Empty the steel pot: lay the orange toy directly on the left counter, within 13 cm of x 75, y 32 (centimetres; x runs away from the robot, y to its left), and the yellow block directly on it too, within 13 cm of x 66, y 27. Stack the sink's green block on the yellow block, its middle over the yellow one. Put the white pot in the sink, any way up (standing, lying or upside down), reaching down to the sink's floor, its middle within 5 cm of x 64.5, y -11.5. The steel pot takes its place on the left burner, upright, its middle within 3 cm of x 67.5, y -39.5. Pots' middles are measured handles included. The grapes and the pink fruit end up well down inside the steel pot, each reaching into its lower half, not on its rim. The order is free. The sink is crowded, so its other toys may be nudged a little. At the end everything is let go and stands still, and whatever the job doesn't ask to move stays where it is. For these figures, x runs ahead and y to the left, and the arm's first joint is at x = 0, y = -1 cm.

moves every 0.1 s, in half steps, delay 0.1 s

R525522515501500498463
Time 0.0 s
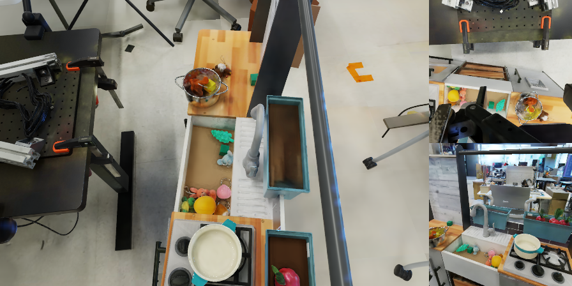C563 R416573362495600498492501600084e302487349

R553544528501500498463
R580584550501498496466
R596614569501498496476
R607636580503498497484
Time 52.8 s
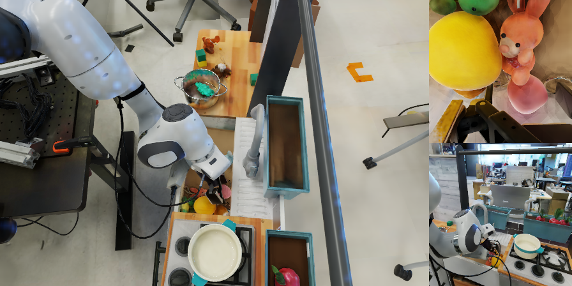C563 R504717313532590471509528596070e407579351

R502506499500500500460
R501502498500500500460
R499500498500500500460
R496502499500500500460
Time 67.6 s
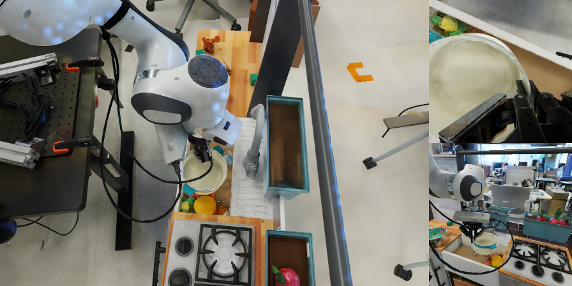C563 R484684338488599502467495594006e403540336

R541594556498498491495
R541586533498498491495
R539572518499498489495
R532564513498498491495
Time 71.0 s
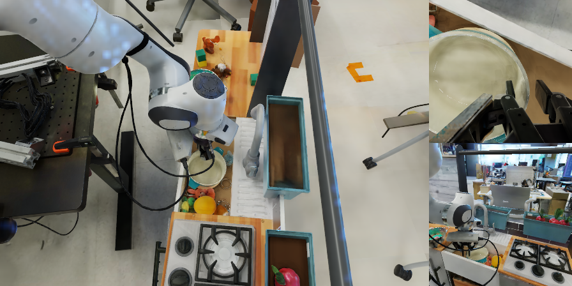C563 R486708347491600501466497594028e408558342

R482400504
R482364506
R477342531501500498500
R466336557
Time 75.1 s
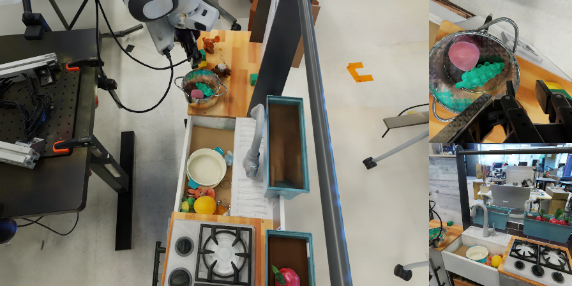C563 R479673409505600502461500592028e399529370

hold
hold
hold
hold
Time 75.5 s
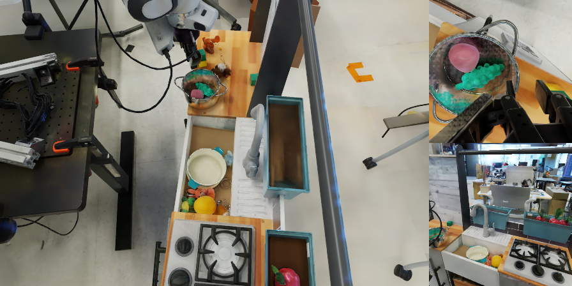C563 R479673408504600502461500592028e399529370

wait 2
R512518501500502500500
R520536503500506500500
R520550503500508500500
R520562501500508500500
R520564501
R522562504
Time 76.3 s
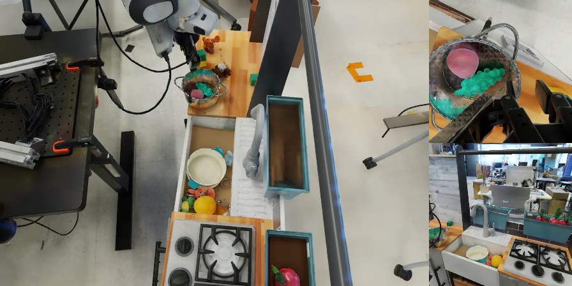C563 R478678408503600501463500593028e400532370

R523554506
R523548506
R521538506500500494500
R519530505500500492500
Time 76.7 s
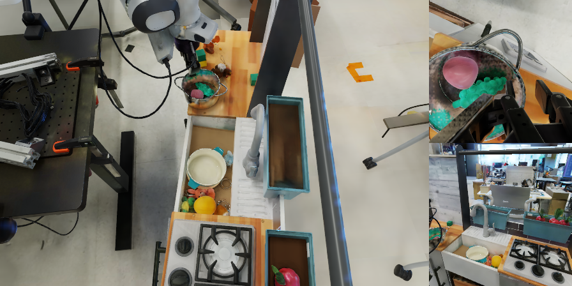C563 R477682407501600501464499593028e401535370

R521524506500500492500
R521520508500500494500
R519520507500500494500
R519520507500500494500
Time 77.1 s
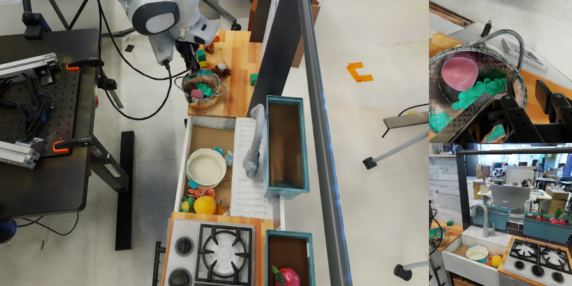C563 R477683407502600501464499593028e402536370

R519520507500500494500
R517518507
R513516505499500496473
R510510503501500498473
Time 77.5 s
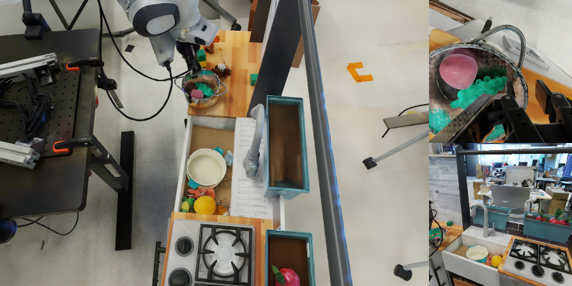C563 R479685408504600501464500593025e402537371

R506504500500500500476
R504498499500500500485
R501498498500500500493
R492500498499500502493
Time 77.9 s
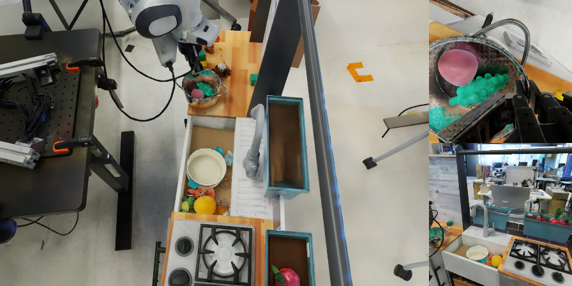C563 R481685408506600501464501593008e402538372

R492500498499500502493
R492500498
R492500498
R492500498
R492500498
R492500498
R492500498
R492500498
R492500498
R485466496
R475432493
R476402465499504502493
R486378436499508502493
R498388384502516501493
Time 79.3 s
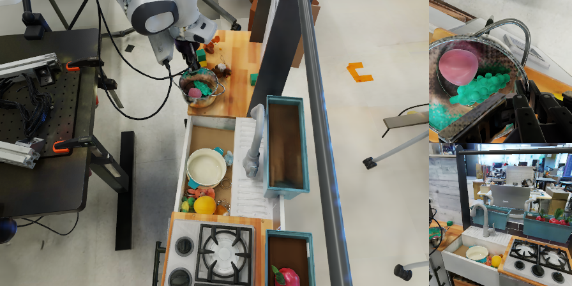C563 R478679406505600500464502593007e400533369

R502408341502520501494
R499434316504522501493
R495452308504520501493
R499458314504520499494
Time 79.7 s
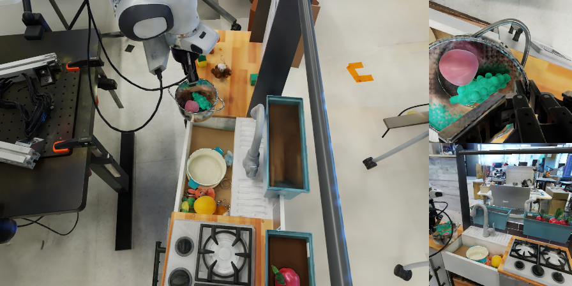C563 R479671379503600498475502597007e398524358

R508460320505518497494
R523458326506518493494
R533458327504518493494
R546460326504518493494
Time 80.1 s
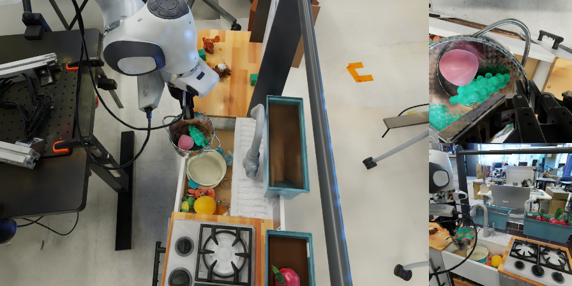C563 R479670350502600498486502599007e396521346

R558462327504518493494
R570464328503518495494
R583470327503516495494
R593478328505516495494
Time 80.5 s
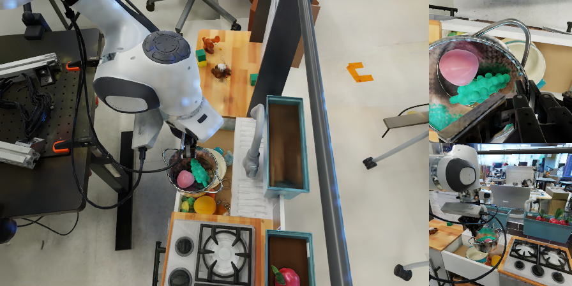C563 R484666322504600497497503600007e395523335

R599486329505516495494
R602490339505516495494
R606494348505514495494
R600508373505510495494
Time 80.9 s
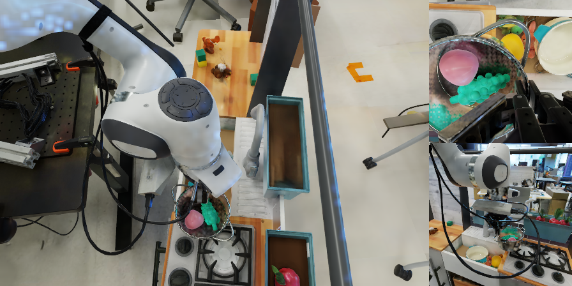C563 R493664296503600497507503600007e397532326

R594522394503508495494
R577542429504504493494
R563554457504502493494
R549556478504500493494
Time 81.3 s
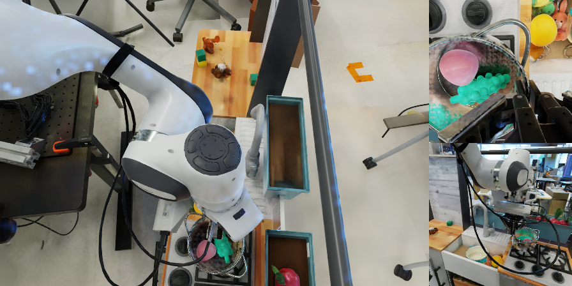C563 R500669284503600497511503599007e400545321

R538548487503498495494
R531534492503498495494
R529522493503498495494
R522510495503498495493
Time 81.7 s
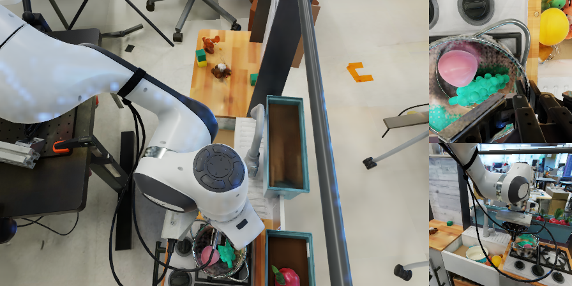C563 R502677283503600497512503599007e401553320

R512510501503498495493
R508510502505498495493
R505510503505498495493
R508504502505498495520
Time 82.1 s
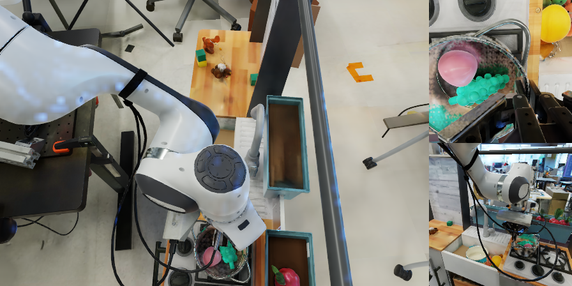C563 R502677283503600497512503599007e401554320

R510500501505496495520
R510498501505496495519
R513494499503498495510
R515492500503498495500
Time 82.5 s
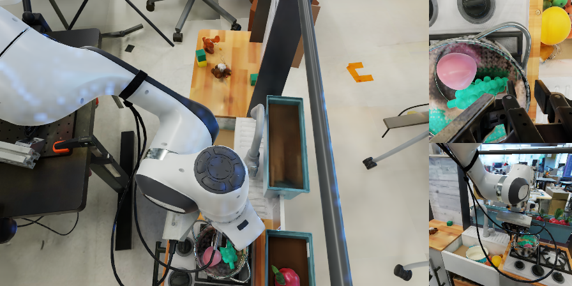C563 R501678283503600497511503599028e401554320

R515490500503498495500
R515490500503498495500
R515490500503498495500
R515490498503498495500
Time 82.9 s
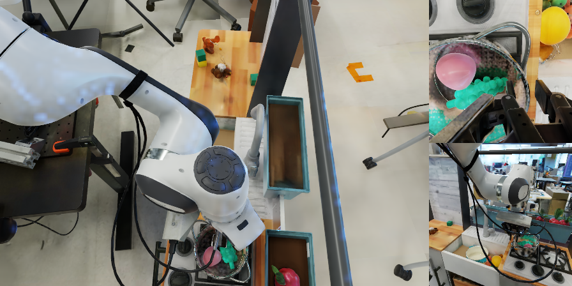C563 R501678283503600498511502599027e401554320

R513492497
R510494494
R505498495
R501500496
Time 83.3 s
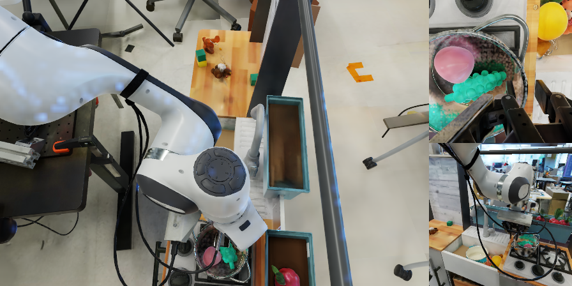C563 R503676283505600499510501599027e401554320

R501502496
hold
hold
hold
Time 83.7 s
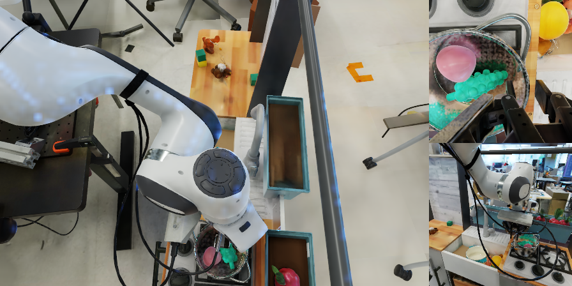C563 R503677283505600499511501599027e401554320

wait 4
R490478506
R479454509
R475418510
R470388513
R477378508
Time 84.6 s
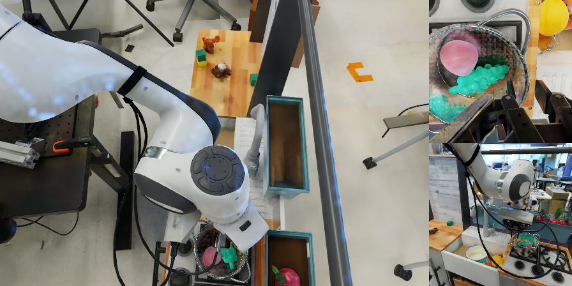C563 R504670282507600498510502599027e401550320

R481382508
R474418512504500507500
R469454515504500509500
R464480518504500509500
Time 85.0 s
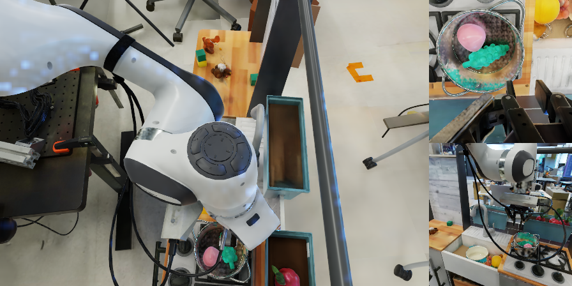C563 R506656281509600497511502599027e399542321

R466492518504500509500
R467492516504500507500
R471490515504500507500
R474486514502500507500
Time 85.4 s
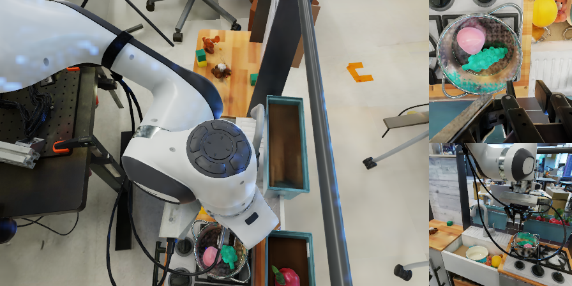C563 R504657282507600498510502599027e399540321

R481488509
R488490505
R493496502
hold
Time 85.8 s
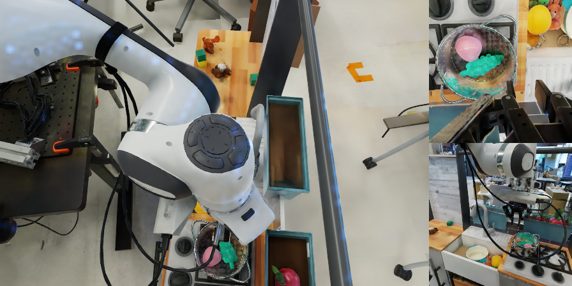C563 R502655283505600498510501599027e398538321

R501504498
R505504497
R505504497
R507502498
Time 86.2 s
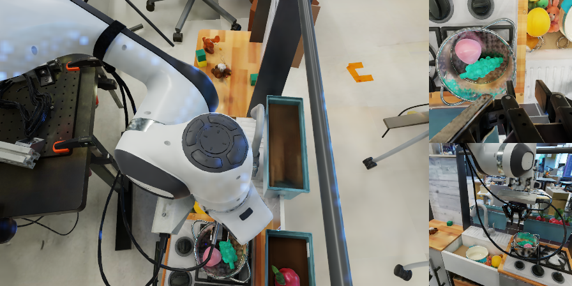C563 R501655283505600499511501599027e398537321

R507504498
R507502496
R507502496
R507502496
R507502496
R507502496
R505504495
R505504497
R503506497
R502506499
R502504499
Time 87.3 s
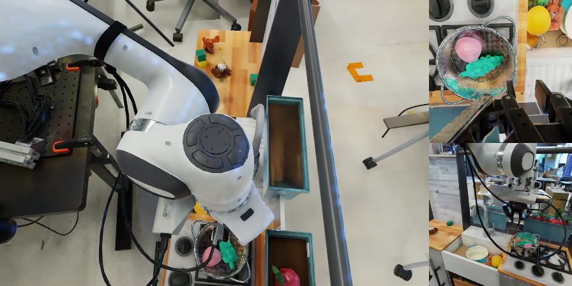C563 R502655283505600499511501599027e398538321

hold
hold
hold
